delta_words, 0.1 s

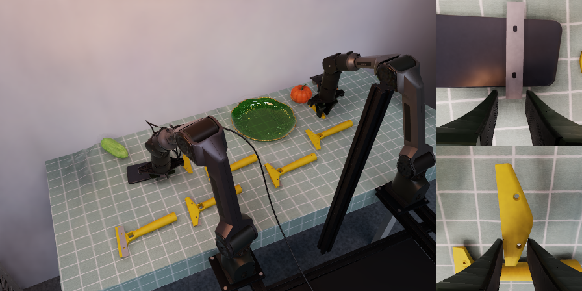R 390 960 1124, 1 100 1, 91 -1 41, 24. L -189 994 843, -9 96 26, 95 1 30, 27. Camera 1016, 0 71 70, 100 0 0

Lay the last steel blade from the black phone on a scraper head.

R right 0 close 4 L right 3 down 6 near 4 tipnear 1 tipright 1 close 1
